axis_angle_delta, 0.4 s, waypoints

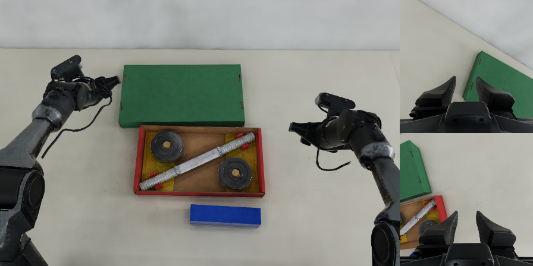R 360 -292 127, 28 5 -96, -24 -96 -12, 40. L 493 276 120, 56 -1 -83, 37 -89 26, 45. Camera 11 0 909, 42 0 -91, 2 -100 1

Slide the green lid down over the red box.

right position: 8.9 6.0 -2.8; rotation: 0.40 0.15 -0.91 33.4; gripper: 4.1
left position: 3.5 -0.6 -4.1; rotation: -0.58 0.26 0.77 48.9; gripper: 4.5
